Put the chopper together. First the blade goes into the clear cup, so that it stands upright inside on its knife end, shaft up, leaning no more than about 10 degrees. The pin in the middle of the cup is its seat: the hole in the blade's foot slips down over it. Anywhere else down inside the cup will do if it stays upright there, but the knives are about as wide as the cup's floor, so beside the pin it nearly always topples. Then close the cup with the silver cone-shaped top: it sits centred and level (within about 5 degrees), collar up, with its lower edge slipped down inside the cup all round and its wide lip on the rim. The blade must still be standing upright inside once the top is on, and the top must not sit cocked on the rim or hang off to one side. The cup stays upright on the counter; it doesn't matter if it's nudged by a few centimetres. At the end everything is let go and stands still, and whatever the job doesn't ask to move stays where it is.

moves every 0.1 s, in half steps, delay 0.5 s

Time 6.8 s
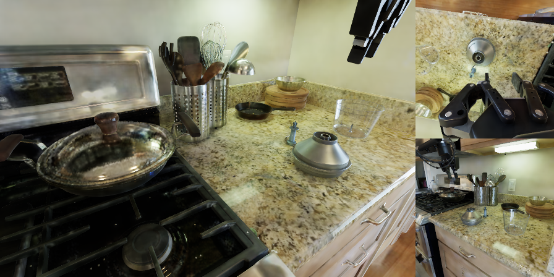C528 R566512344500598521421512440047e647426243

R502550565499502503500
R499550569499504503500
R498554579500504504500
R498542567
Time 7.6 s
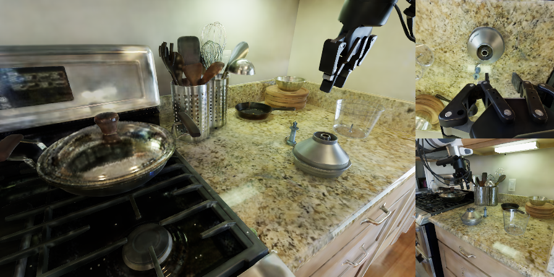C528 R566528360496598518416506446047e637423259

R496548571499502503500
R494550576500502504500
R496554580500502504500
R497546570
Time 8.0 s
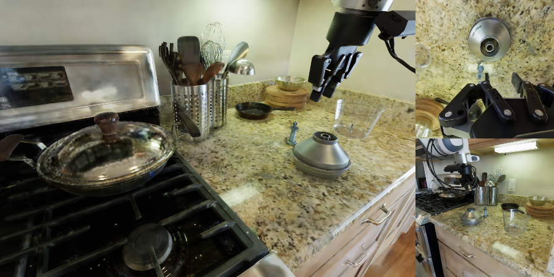C528 R566536368493598518414504449047e633422268

R496542564
R495536557
R497530552
R499524548
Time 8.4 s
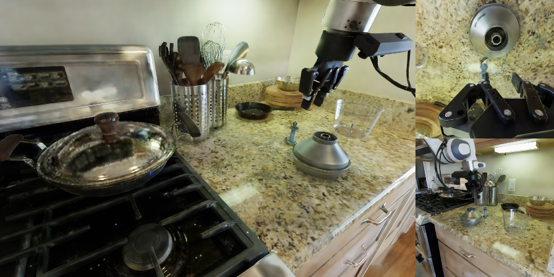C528 R566544376492598517413501451047e629424279

R501520543
R501516538
R501512536
R500512534
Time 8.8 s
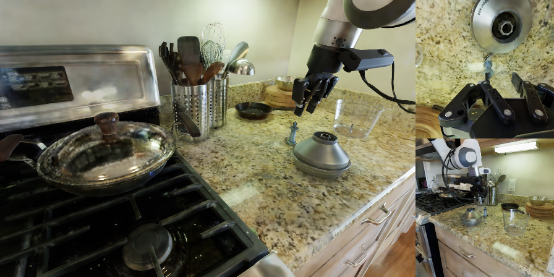C528 R566550382491598516412499452047e626426287

R502510533
R502510533
R502508529
R502504524
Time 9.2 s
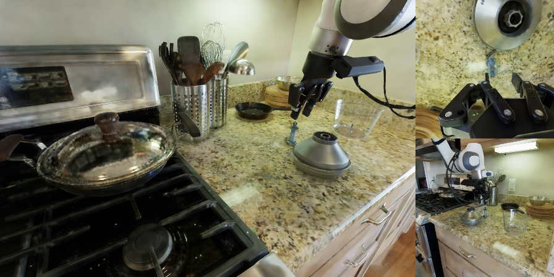C528 R566555387491598515412499452047e624428293

R504500520
R503498519
R504496516
R503496514
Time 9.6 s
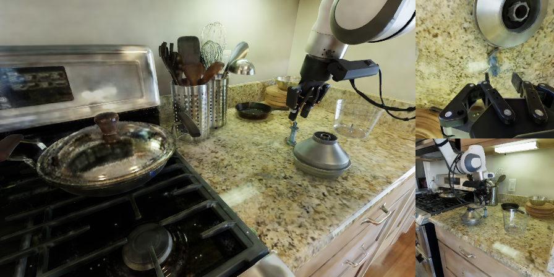C528 R565556389491598515412499452047e623429295

R502498508
R500500504
hold
hold
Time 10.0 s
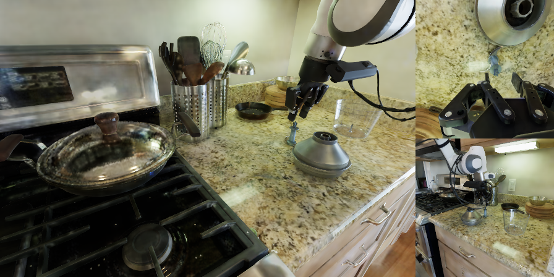C528 R565557390491598516412500452047e622429296

hold
hold
hold
R499506498
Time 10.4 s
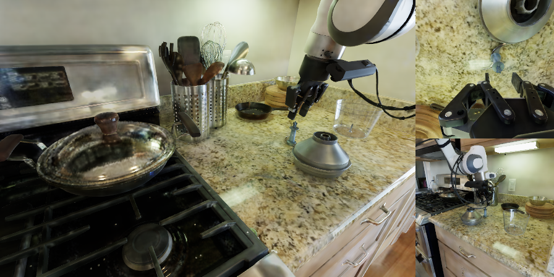C528 R566557392491598517413500451047e622429297

R499512498
R501514497
R501518497
R501520497
R501518497
R503520496
R503520496
R503518496
R503512496
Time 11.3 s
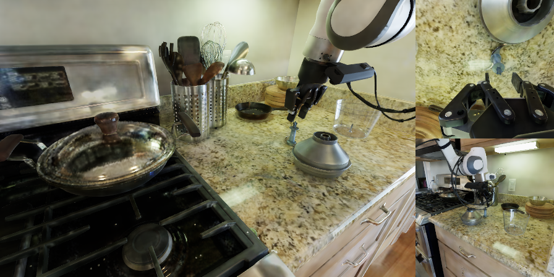C528 R566558392491598517413500451047e622430298

R502508495
R502502495
R502500495
R502500495
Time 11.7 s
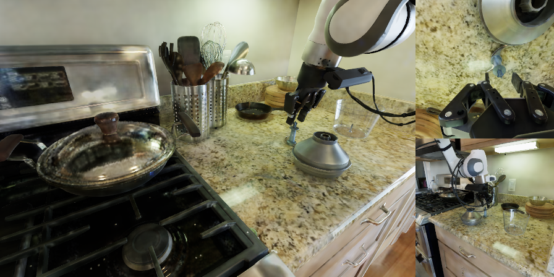C528 R566561392491598517413500450047e621431300

R502500495
R502500495
R502500495
R502500495
